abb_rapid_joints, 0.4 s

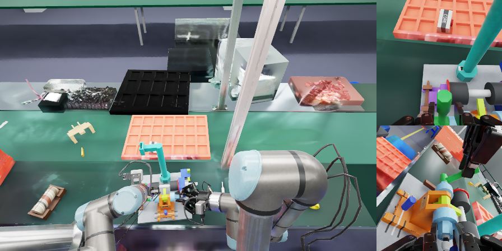R joints 94 -61 154 -219 -33 82, 325 76 79, 26 86 -44, 73 12 68, 29. L joints 23 -137 152 -114 -61 -254, 320 218 136, 50 5 -87, 15 -99 2, 32. Camera -59 10 974, 68 4 -73, 5 -100 0
T_ROB_R: MoveAbsJ [94.1,-60.6,154.1,-219.4,-33.1,82.2], vmax, fine, tool0;
T_ROB_R: g_MoveTo 29.3;
T_ROB_L: MoveAbsJ [22.8,-136.9,151.7,-113.8,-61.4,-253.8], vmax, fine, tool0;
T_ROB_L: g_MoveTo 32.1;

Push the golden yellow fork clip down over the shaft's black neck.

T_ROB_R: MoveAbsJ [90.8,-64.8,156.7,-213.4,-31.3,77.0], vmax, fine, tool0;
T_ROB_R: g_MoveTo 29.0;
T_ROB_L: MoveAbsJ [21.2,-139.0,150.4,-109.5,-61.2,-255.6], vmax, fine, tool0;
T_ROB_L: g_MoveTo 31.7;
